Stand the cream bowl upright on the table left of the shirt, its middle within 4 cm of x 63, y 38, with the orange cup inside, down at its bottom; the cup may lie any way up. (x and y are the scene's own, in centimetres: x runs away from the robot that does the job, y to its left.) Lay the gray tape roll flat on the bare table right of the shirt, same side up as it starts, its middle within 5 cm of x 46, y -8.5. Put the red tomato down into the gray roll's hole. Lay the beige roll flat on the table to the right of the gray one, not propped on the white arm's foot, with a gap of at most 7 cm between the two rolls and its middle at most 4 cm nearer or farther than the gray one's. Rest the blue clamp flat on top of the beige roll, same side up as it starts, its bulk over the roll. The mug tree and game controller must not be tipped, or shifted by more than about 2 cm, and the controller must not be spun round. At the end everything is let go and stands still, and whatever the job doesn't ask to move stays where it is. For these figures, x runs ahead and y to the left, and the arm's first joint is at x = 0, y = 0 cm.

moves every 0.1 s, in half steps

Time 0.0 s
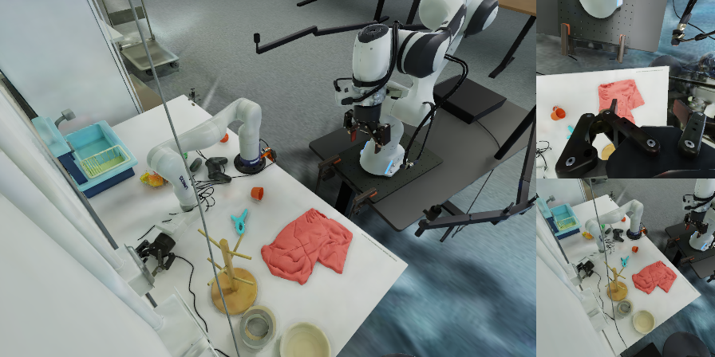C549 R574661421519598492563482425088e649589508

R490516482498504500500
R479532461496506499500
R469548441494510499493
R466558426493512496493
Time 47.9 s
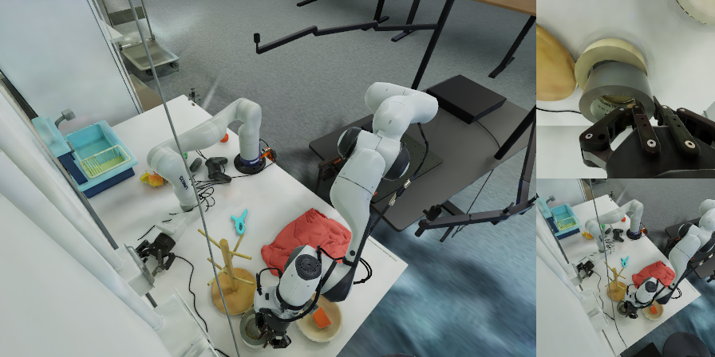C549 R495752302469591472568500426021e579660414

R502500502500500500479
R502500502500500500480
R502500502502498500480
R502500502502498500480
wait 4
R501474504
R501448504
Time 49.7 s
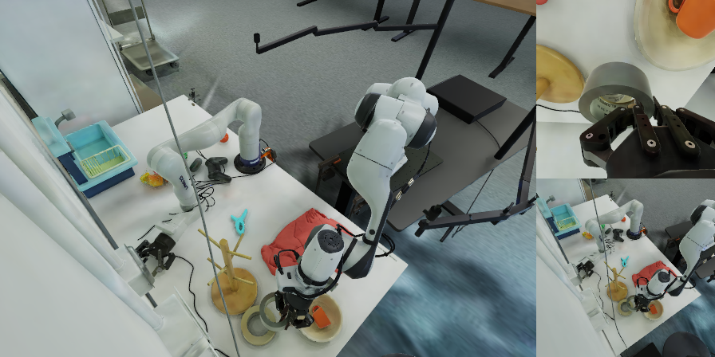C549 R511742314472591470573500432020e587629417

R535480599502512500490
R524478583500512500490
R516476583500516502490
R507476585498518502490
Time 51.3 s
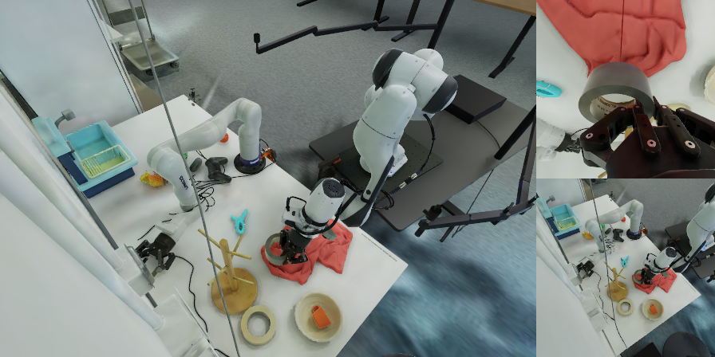C549 R511741365464591482550502413020e595607429

R487480573496520501490
R488480557496516501490
R488480559496516501490
R489478561494518501490
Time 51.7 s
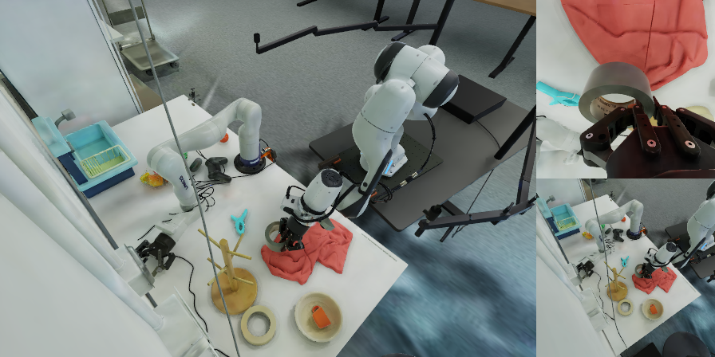C549 R510742378462591485542503409020e596604432

R487478571494520501490
R489478555494518501490
R490478557496522501490
R492478560495528503490
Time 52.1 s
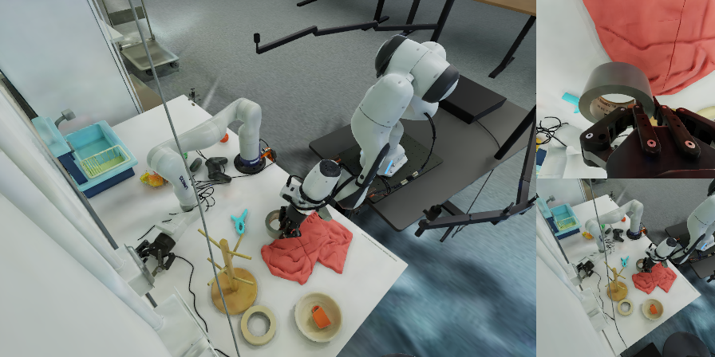C549 R509741390461592489533503406020e596601435

R492480568495532503490
R493480572495536503490
R494482576493538503490
R493480572493536503490
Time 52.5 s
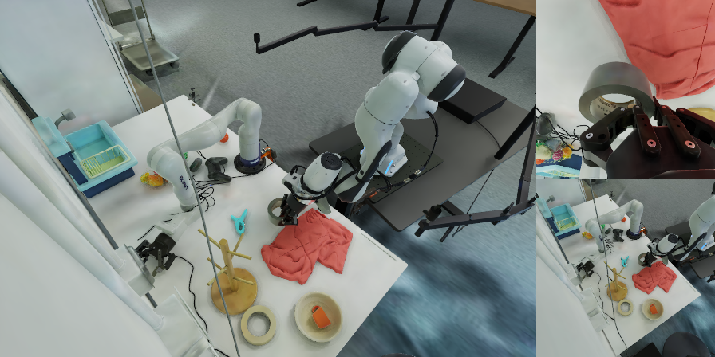C549 R510741405460592497516503401020e600600435

R494480570493536503490
R494480570493536503490
R493480572493536505490
R491480543495526505490
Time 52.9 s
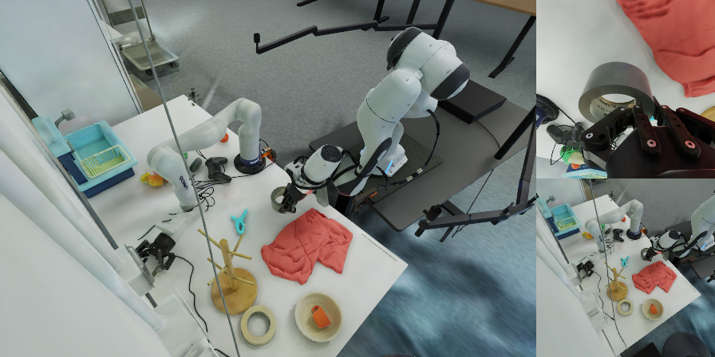C549 R511741420460591504498503400020e603598435

R492490541495528505490
R489498543493532505490
R487500534495528505490
R481522523495518505490
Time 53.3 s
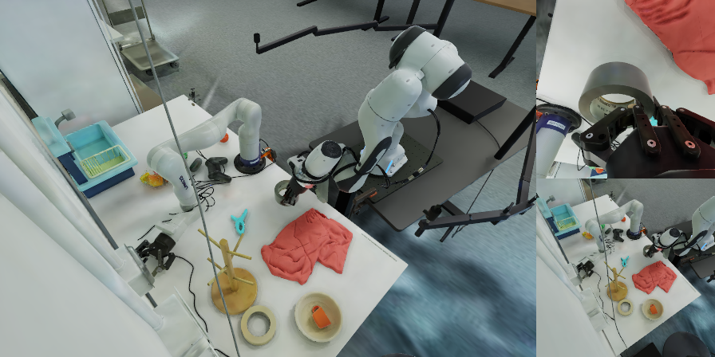C549 R514742429461592509484502401020e603598435

R476538507497510505490
R472544498497504505490
R469548492499502506490
R467546483499502506490
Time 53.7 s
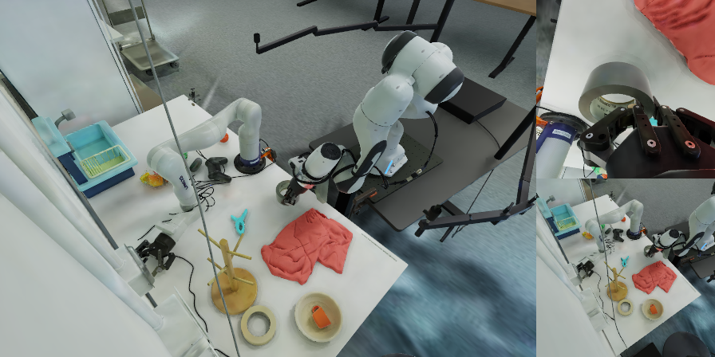C549 R515748433461592510481502402020e599601434

R466542477497502505490
R463536470497500505490
R461532470497500505490
R461522470497500505490
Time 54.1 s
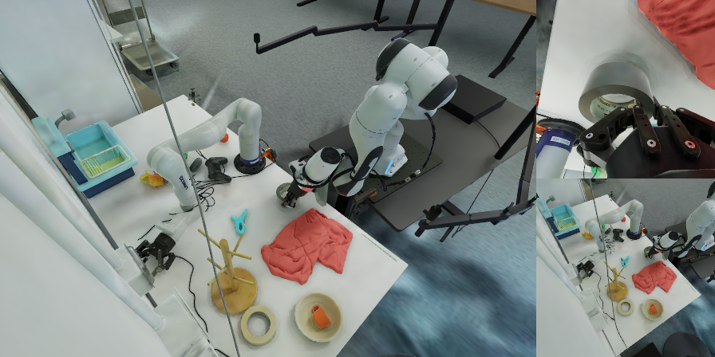C549 R515753433461592510481503402020e596604432

R461520470497500505490
R463520470497500505490
R465524470497500505490
R465526470497500505490
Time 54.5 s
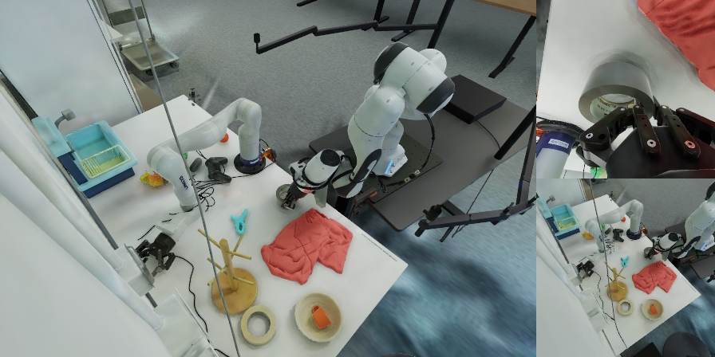C549 R515755433461591510481503402020e594606430

R465522470
R465516470
R465512470
R465508470495500503490
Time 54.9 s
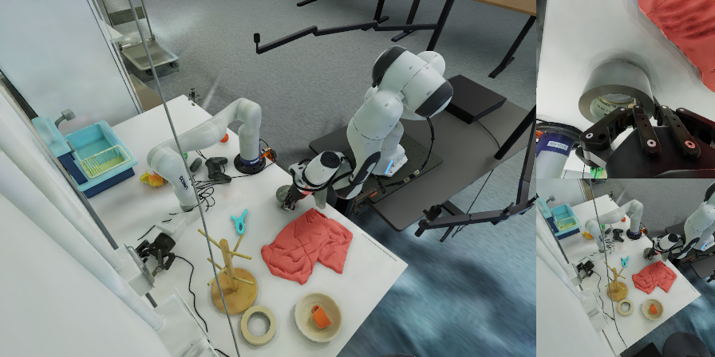C549 R515757433460591511481503402020e594607429

R465508470495500503490
R465506470495500503490
R471506474
R479506481
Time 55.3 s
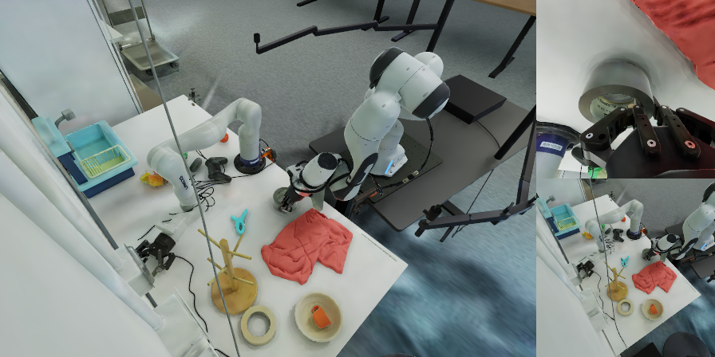C549 R511757430459591509480501402020e592609429

R490506490
R497504495
R502500500
R504498501
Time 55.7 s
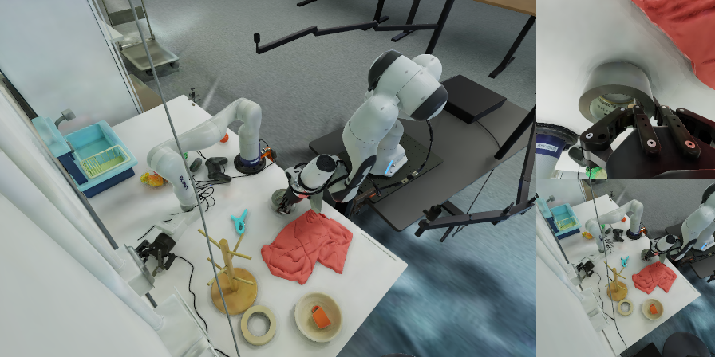C549 R510758429459591509481501402020e591610428

R504496501
R504496501
R504496501
R504496501
R504496501
R504496501
R504496501
R504496501
R504496501
R504496501
R504496501
R504496501
R502496500
hold
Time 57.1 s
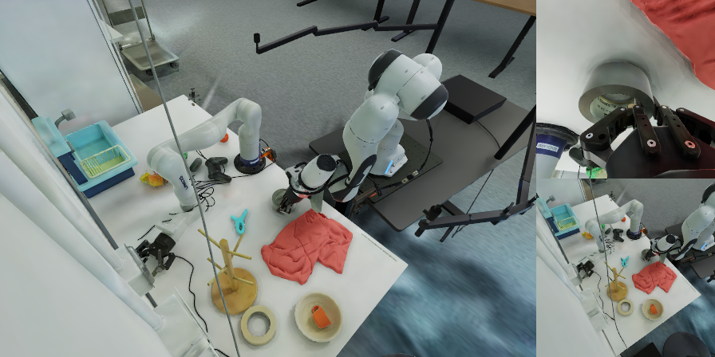C549 R510758429459591509480501402020e591609428

hold
hold
hold
hold
R500500502500500500520
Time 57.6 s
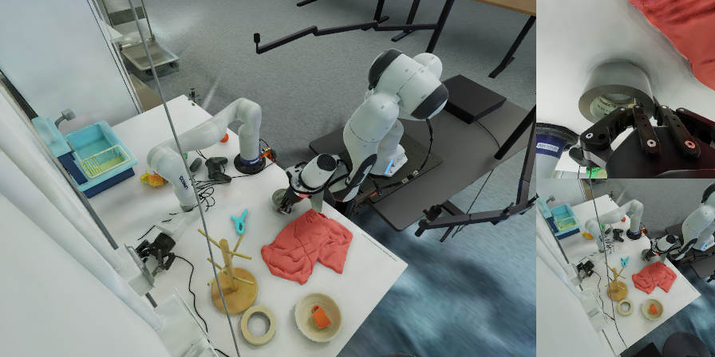C549 R511757429459591508480500402020e591609429

R500500502500500500520
R500500502500500500520
R500500502500500500512
hold
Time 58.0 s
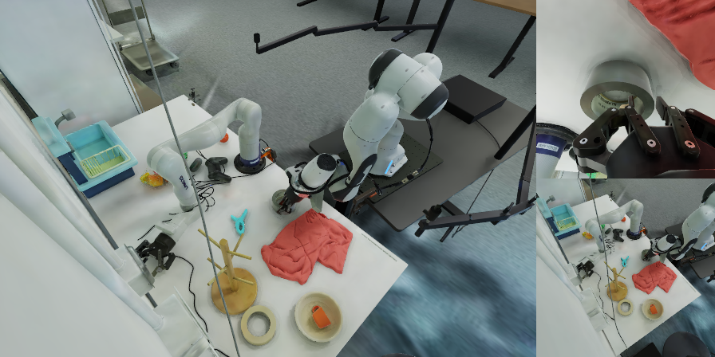C549 R511757429459591508480500402040e592609429

hold
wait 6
R509478498
R519454496
R536418505501500496500
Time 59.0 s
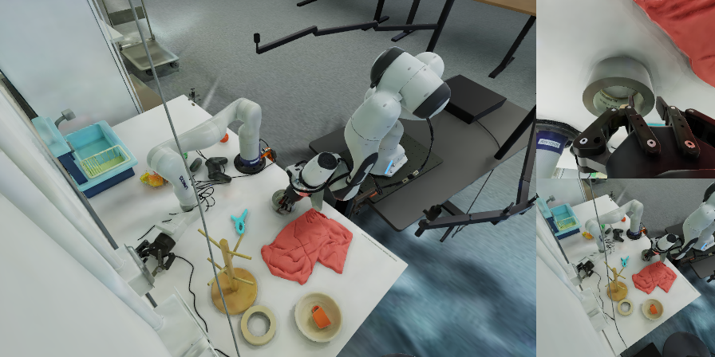C549 R510754430458590509481500402040e594607430

R556394516502502492500
R552412543500504488509
R546440565499504487509
R533468586497504487507
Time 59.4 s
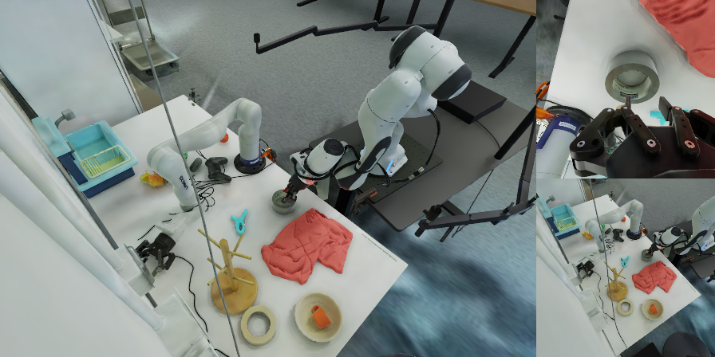C549 R515742436460591510480503402049e604597436

R517482575498504489500
R507486573498502491506
R500488569497502493506
R496488579497502495505
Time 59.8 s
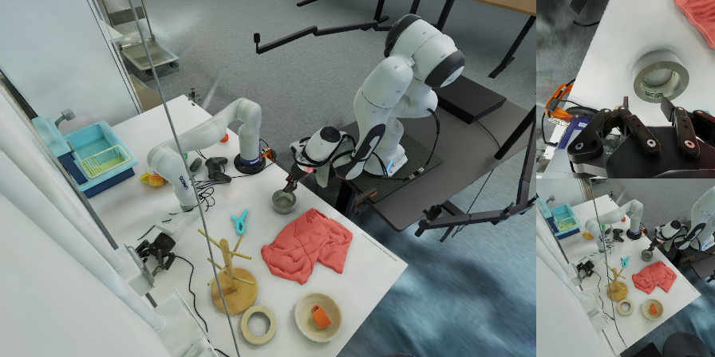C549 R517741449464593512478504402056e601593444

R493488562
R491486565496500497507
R490486569496500497507
R489484582496500497505
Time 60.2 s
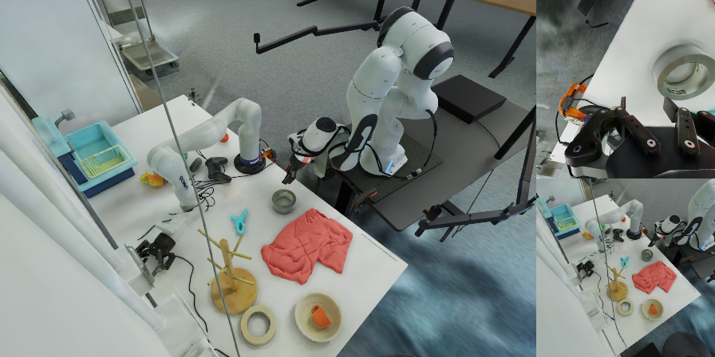C549 R516740460466593512478505403063e597591451

R489484565
R490484567496500497506
R489484571496500497506
R487486581498500498507
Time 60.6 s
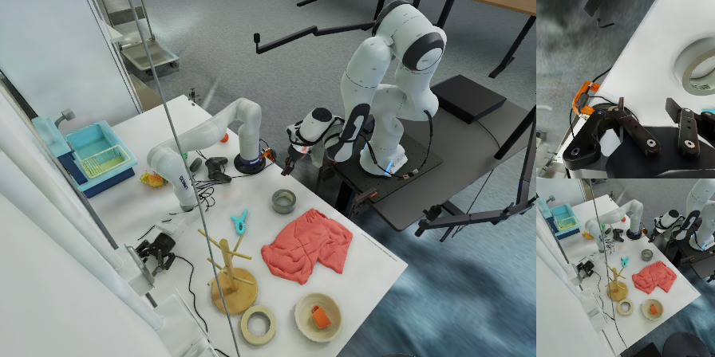C549 R516739472468594512477505403069e594589458

R488486567
R487486571498500498507
R489486573498500498506
R489488585498502498505
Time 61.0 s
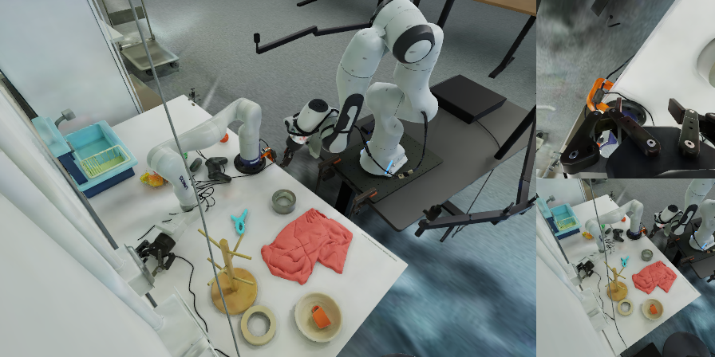C549 R515738484469594513477506403076e592588466

R490490567
R490490569497502495507
R490490569497500495506
R489490582499500494505
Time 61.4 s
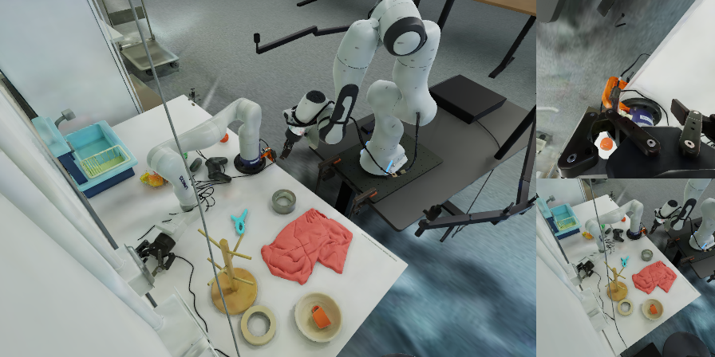C549 R515738495471595513476506403082e590587474

R486488569
R483486572501502496506
R483488574501502496506
R482490586501502494505
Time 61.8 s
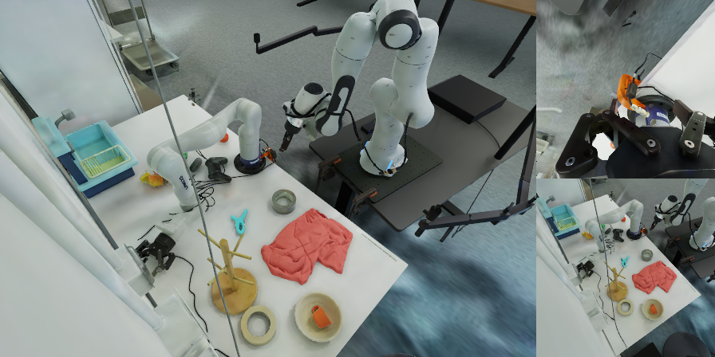C549 R515736507472595513476506403088e590586481

R485492572
R486492579503502496500
R485492581506502499500
R488494589508504500500
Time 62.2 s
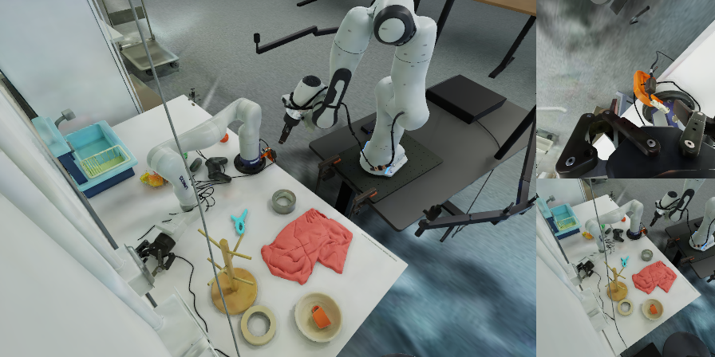C549 R514735519472595515474507404088e591586487

R487496573508502500500
R486498577508502500500
R487500585510502502500
R486502599512504502500
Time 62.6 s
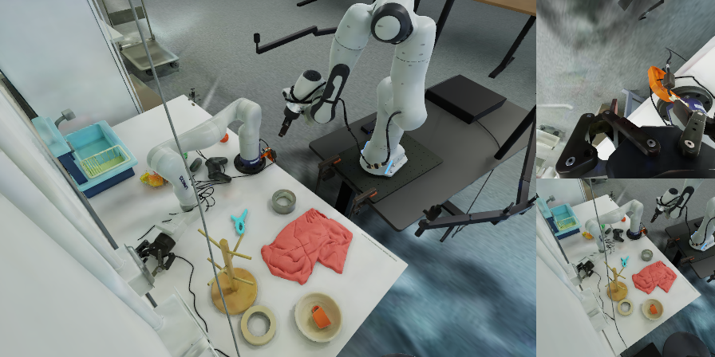C549 R515733530471594518473510404088e591586490

R487506583510504502500
R477510583512504500500
R464512585514504503500
R456514595516504503500
